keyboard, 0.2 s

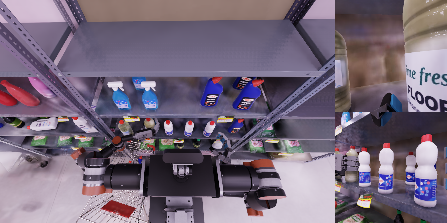R 305 1071 341, -83 -5 55, -44 -53 -72, 121, tips -102 -40 148, -150 -182 138, -123 -202 135, -93 -218 133. L -190 1138 559, -17 2 98, 88 -45 16, 50, tips -100 61 138, -104 124 139, -79 141 138, -48 150 131. Camera 1227, -2 86 50, 100 2 0

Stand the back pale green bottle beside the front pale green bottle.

R> x1 L> r1 z14 thumb 0 -3 1 index -5 8 3 middle -5 9 2 ring -4 8 3
